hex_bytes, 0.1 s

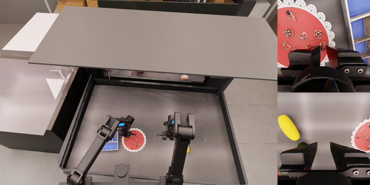R 239 1149 393, 0 100 -2, -100 0 0, 29. L -76 1316 472, -1 100 -3, -97 0 26, 13. Camera 1344, 2 82 57, 100 -2 0

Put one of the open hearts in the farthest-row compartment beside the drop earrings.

800800800800800800A2D8108028167FE808800E00
